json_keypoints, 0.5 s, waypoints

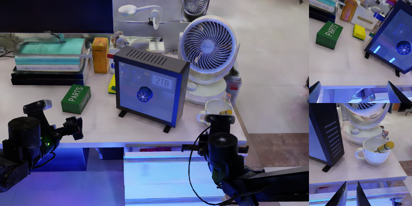R 330 -176 129, 95 7 -29, 7 -100 -1, 12. L 304 227 137, 94 -17 -28, -3 -89 46, 87. Camera -246 -40 699, 77 4 -64, 9 -99 5
{"right": {"points": [215.4, -184.6, 163.3, 328.8, -160.2, 128.7, 331.1, -191.8, 128.5]}, "left": {"points": [190.9, 247.8, 170.4, 302.8, 179.3, 161.3, 305.7, 274.8, 112.2]}}

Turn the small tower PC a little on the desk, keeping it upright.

{"right": {"points": [256.1, -136.1, 168.3, 370.5, -112.0, 139.6, 372.9, -131.9, 139.3]}, "left": {"points": [219.8, 222.5, 175.6, 329.3, 151.6, 180.7, 334.8, 230.2, 114.3]}}
